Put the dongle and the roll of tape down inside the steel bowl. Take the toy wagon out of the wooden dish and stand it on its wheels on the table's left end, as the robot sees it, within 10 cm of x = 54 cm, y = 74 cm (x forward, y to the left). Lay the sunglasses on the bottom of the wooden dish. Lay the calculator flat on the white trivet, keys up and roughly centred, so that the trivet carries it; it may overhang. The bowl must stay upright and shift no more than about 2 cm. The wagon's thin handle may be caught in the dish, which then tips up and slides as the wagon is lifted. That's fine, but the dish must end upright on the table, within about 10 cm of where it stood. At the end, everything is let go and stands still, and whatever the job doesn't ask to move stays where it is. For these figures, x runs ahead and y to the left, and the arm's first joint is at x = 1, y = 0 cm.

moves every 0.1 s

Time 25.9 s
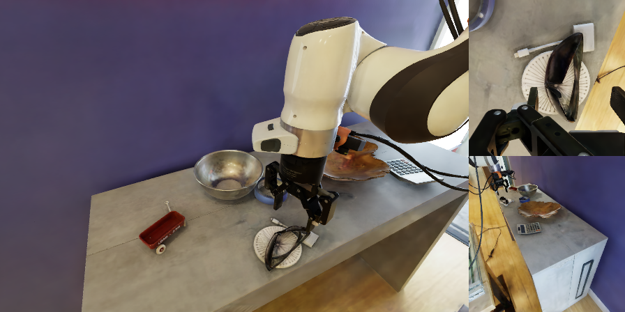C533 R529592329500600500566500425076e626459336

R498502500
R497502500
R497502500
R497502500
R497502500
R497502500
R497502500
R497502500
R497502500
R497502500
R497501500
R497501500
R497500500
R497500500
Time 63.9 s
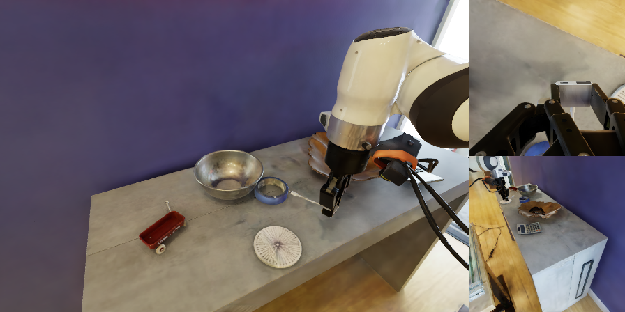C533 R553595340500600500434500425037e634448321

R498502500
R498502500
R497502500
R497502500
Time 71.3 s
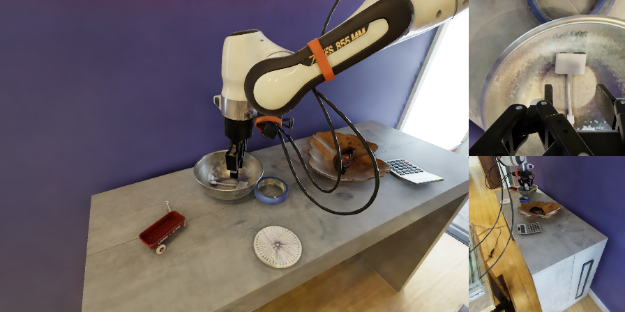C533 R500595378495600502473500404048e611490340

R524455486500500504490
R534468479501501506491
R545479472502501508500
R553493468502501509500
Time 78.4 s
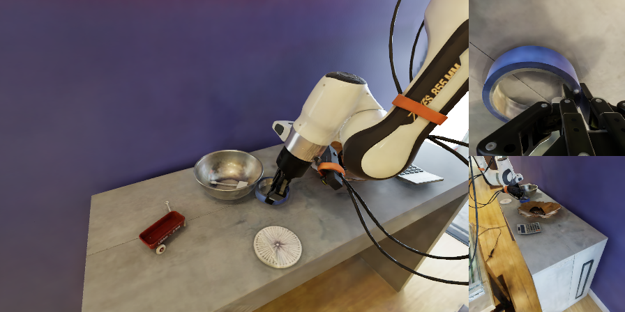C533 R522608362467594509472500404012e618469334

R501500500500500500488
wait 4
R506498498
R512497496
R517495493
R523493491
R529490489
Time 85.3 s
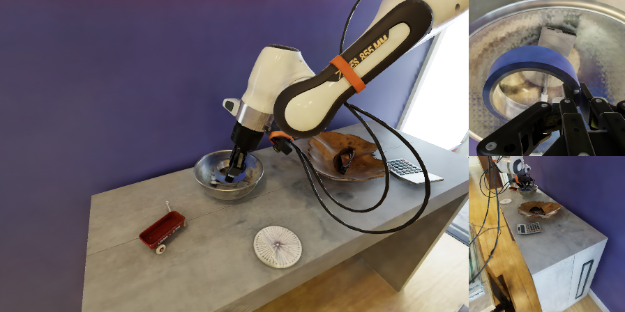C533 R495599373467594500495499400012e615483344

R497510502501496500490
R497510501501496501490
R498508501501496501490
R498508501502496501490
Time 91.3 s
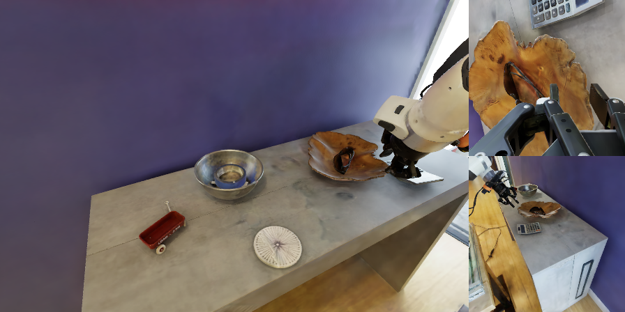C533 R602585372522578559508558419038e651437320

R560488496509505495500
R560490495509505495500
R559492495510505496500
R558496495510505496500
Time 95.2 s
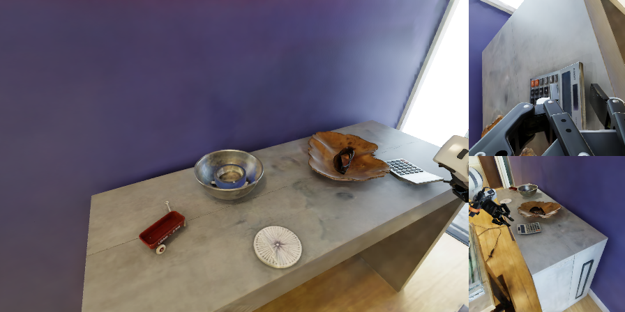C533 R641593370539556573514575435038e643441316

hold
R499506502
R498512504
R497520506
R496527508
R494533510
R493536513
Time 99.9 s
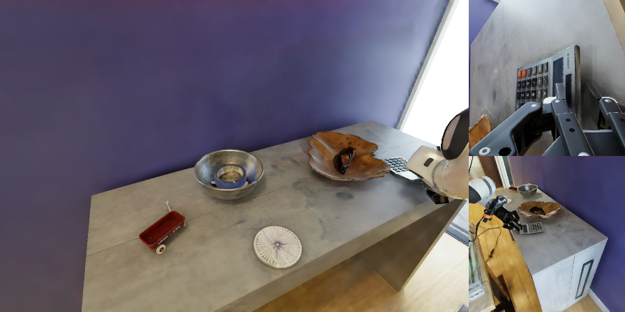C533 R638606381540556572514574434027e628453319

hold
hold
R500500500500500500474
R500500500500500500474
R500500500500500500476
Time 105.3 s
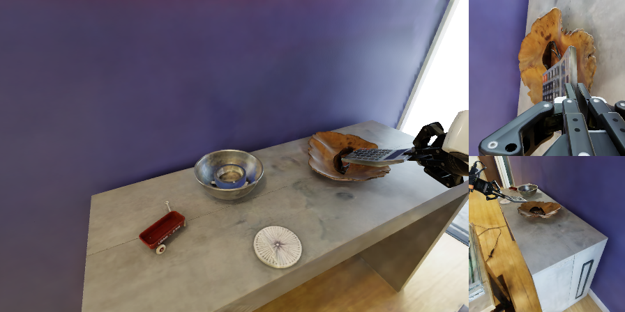C533 R598570357501553585536579450009e659433312

R447511478504485501491
R447513477504485501491
R447515477504485501491
R448518476504485501491
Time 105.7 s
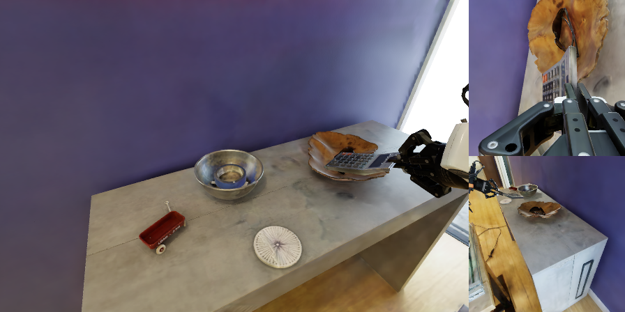C533 R585570350489551585541581457009e654435309

R448520475503484501491
R448523474503484501491
R448525474502484502491
R449529473502485502491
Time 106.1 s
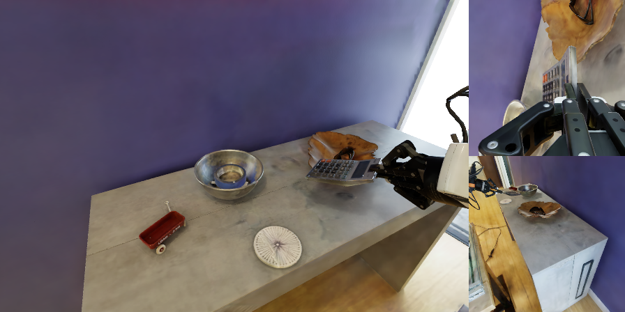C533 R572571344477547585545583467009e648439306

R450531472501485502491
R450535471501485502491
R451537470500485502491
R452540470499485503491
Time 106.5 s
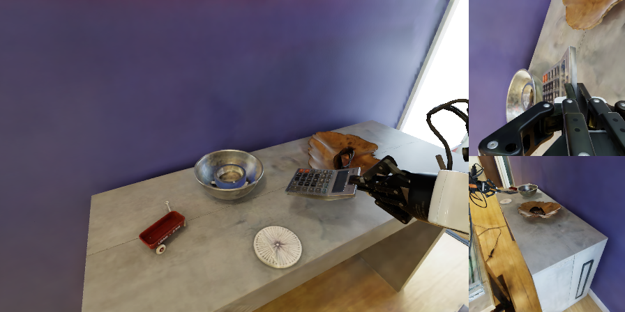C533 R559574338465544583549584476009e641443302

R453543470499485503491
R454545470498485502491
R455547470498485502491
R457549471497486501491
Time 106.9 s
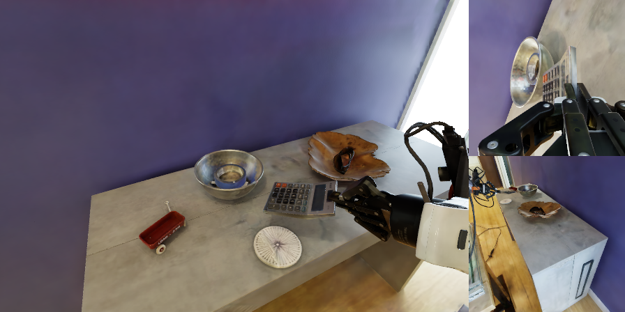C533 R547579332454541579550586485009e634449299

R461549472497487501491
R472544477496490501491
R481545481496493501491
R487546485496494500491
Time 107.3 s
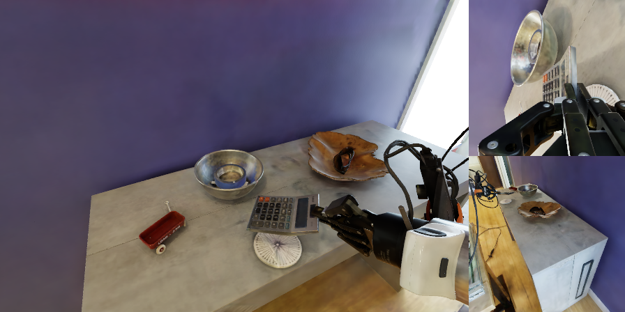C533 R539585328448539576550586490009e628455297

R492541487495495500491
R495540488495496500491
R497538489495497500491
R500538489495497500491
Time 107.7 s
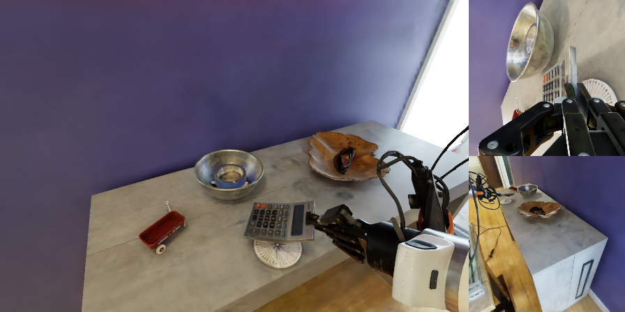C533 R538589327447539575550586491009e625458296

R501538489495497500491
R502535490495497500491
R502534490495497500491
R503534490495497500491
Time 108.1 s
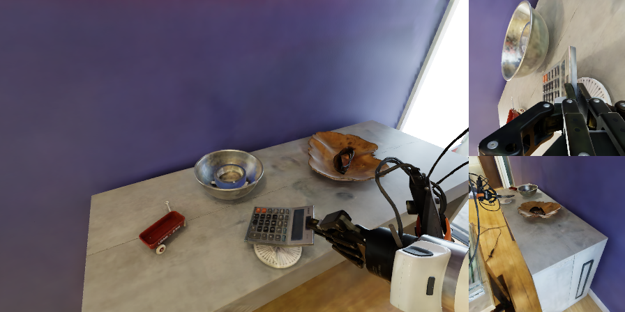C533 R538592327447539575550586490009e624460296

R503533490495497500491
R503533490495497500491
R503533490495497500491
R503531490496497500491
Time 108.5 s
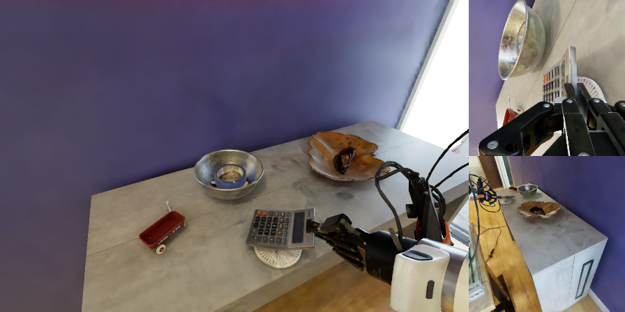C533 R539594327447539575550586490009e623461295

R502529490496497500491
R502528490496497501491
R501526491496497501491
R502525491496497501524
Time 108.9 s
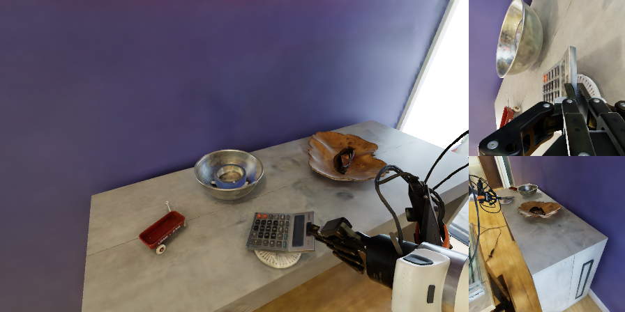C533 R539596326446540574550586491009e622462295

R502523493496498500524
R501517495497499500524
R500510497497500499514
R499504499498500499505
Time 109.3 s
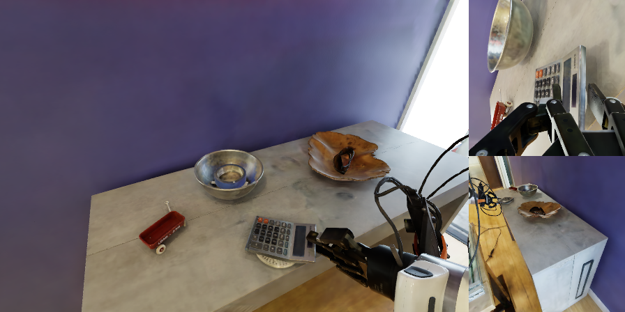C533 R539601324445541573550586489034e620465294

hold
R501499502
R502499502
R502499502
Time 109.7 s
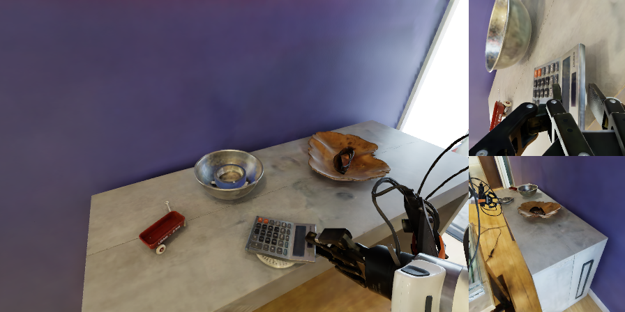C533 R539602324445542572550586488034e620466294

R502498501
R502498500
R502498499
R502498499
R502498500
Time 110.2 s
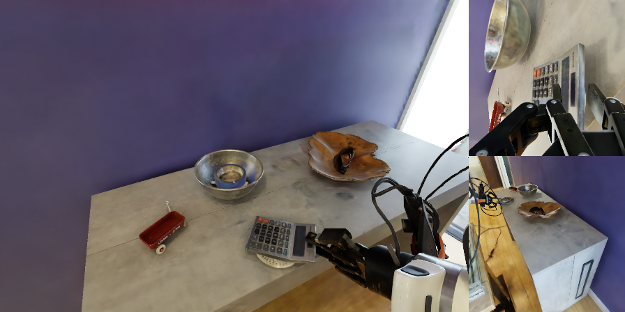C533 R539602324445542572550586488034e620465295

R501497501
R501497501
R502497501
R502498501
R502499501
hold
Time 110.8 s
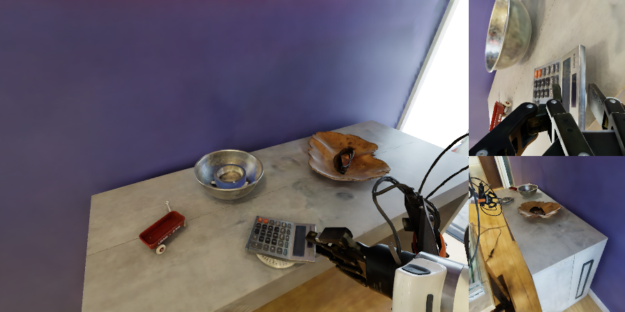C533 R539601325445542572550586488034e620465295

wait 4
R503497495
R506495491
R510492486
R513489484
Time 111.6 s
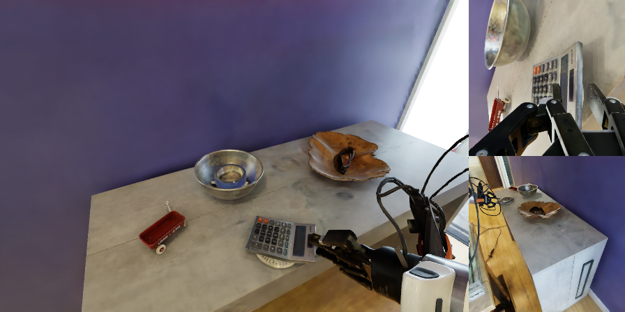C533 R540601322444543571551585488034e621464295

R514483485
R515478486
R513468491502503501500
R510460495502503501500
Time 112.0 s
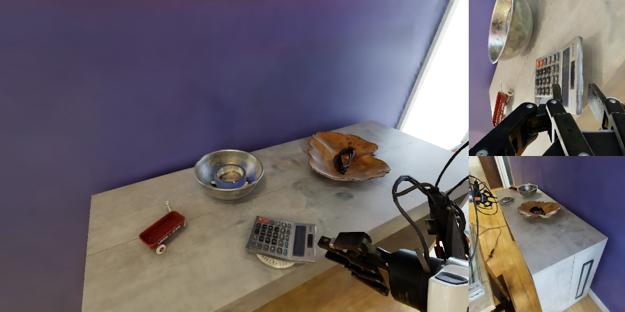C533 R542596317444544570551585488034e625459295

R508454499502503501540
R507452502502503501540
R508457502502503501540
R508463502502503500540
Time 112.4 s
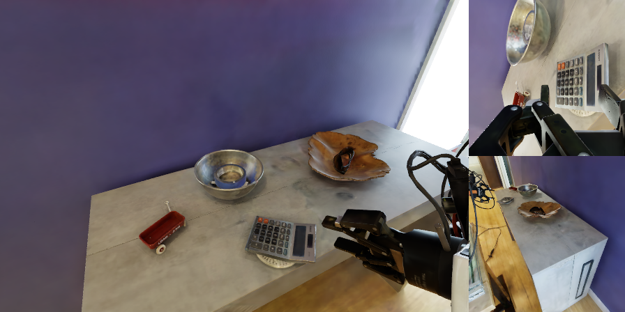C533 R542584317443543570550586489060e631452297

R508473502502503500533
R508480501501503500524
R507488501501503500514
R506494501501503500505
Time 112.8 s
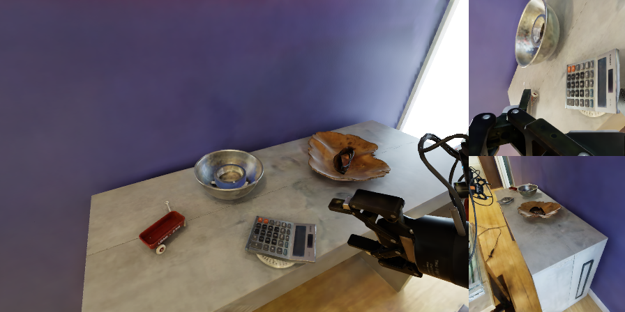C533 R543578317443542570550586489088e635448298

R506497501501503500500
R505499501501503500500
R504499501501503500500
R503498501501503500500
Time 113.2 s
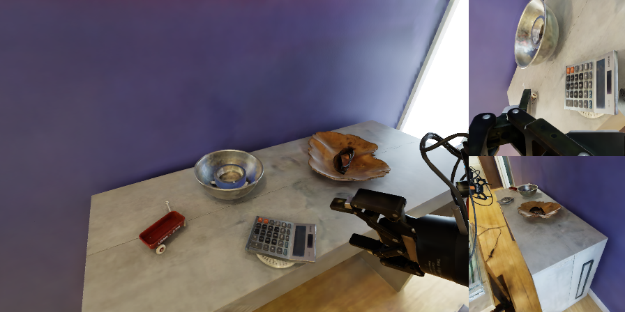C533 R544578318444543571551585489088e636447298

R502498500501503500500
R501497500
R500498499
R498498499
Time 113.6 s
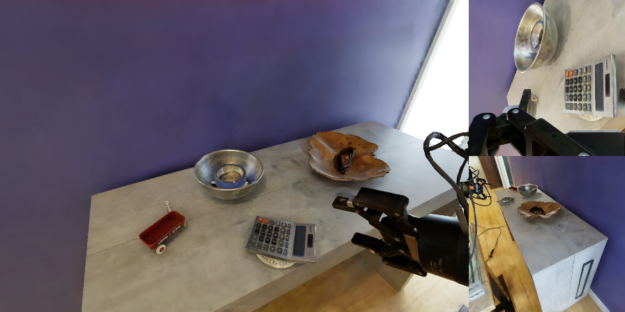C533 R545577318445542572551585488088e636447298

R498499499
R498500499
R498500500
R498501500
R498501500
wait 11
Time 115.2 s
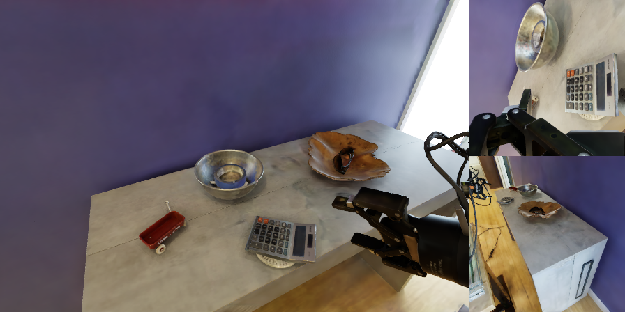C533 R544577318445542572550586489088e636448298

hold
hold
hold
hold
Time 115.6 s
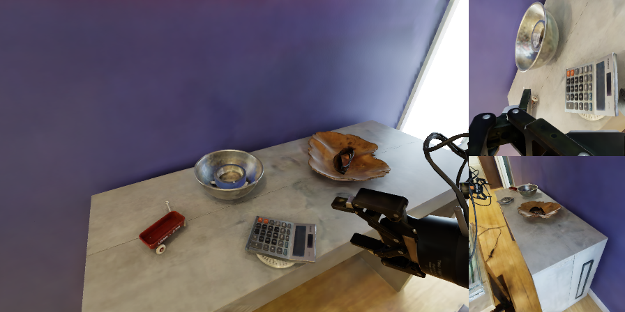C533 R544577318445542572550586489088e636448298

hold
hold
hold
hold
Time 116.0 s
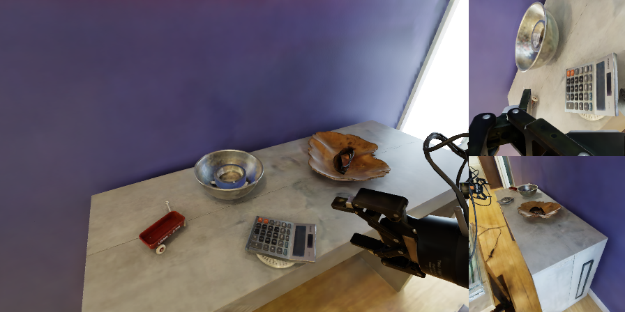C533 R544577318445542572550586489088e636448298

hold
hold
hold
hold
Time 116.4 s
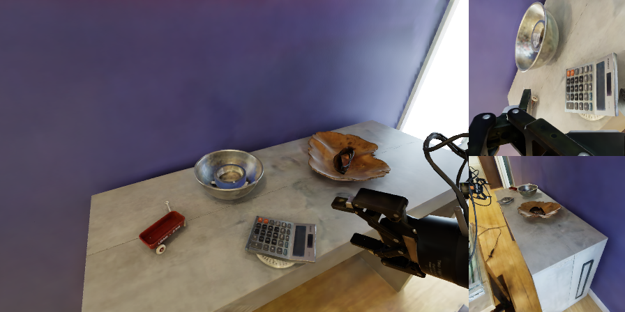C533 R544577318445542572550586489088e636448298

done
